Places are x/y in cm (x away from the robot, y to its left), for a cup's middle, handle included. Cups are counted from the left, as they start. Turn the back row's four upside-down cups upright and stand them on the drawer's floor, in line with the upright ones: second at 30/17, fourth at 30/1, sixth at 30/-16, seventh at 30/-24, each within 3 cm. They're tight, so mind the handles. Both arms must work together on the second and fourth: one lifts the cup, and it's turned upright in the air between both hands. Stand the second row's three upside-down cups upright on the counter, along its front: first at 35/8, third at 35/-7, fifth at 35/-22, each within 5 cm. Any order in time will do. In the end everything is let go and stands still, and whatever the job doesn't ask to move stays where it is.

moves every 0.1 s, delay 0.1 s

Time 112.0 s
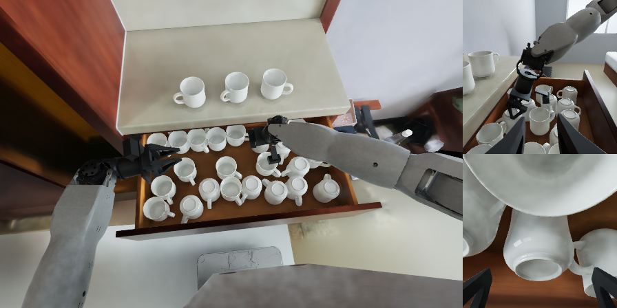C566 R531702357493594534402500479088e618616276 L466642313597500526526500403028e415635190 E494566

R499514508
R499515507
R499512507
R499509507
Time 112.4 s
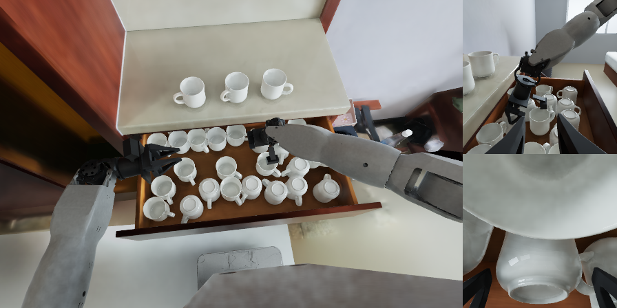C566 R531708359493594534402500479088e614618277 L466642313597500526526500403028e415635190 E494566

R499504506501500500460
R501500505501500500460
R501498503500500500460
R501498502500500500460
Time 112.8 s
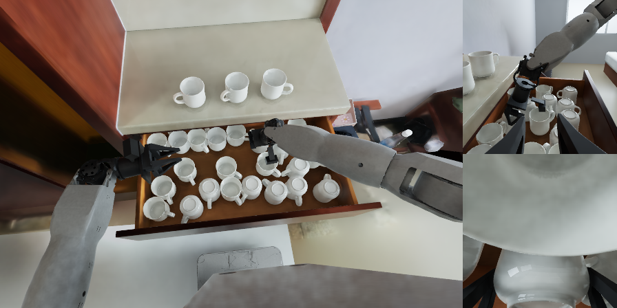C566 R531710360493594534402500479076e613618277 L466642313597500526526500403028e415635190 E494566

R500498502500500500460
R503493500502500500490
R506489497503500500490
R506486494504499500490
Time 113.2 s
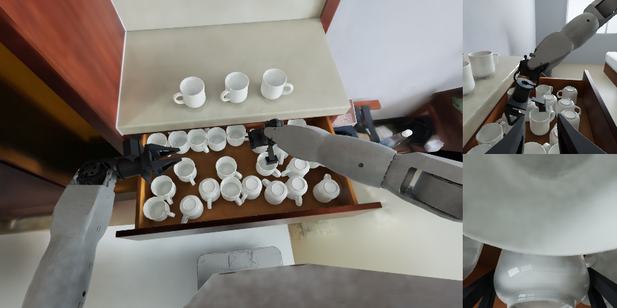C566 R530709359492593535402500479076e613618277 L466642313597500526526500403028e415635190 E494566

R508487494505499499490
R506486494506499500490
R503486492507499501490
R502486492507498501490
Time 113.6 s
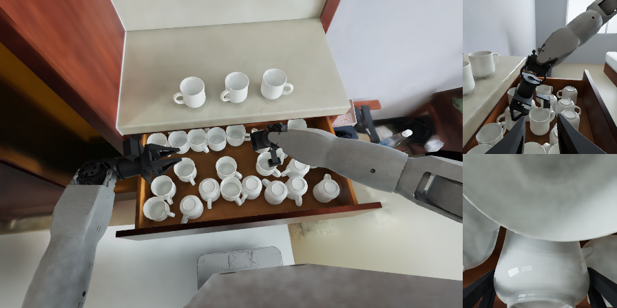C566 R532704356491591541403501477076e619617274 L466642313597500526526500403028e415635190 E494566

R503486493507498501490
R503485494508498501490
R502484495508499501490
R501484493509498501490
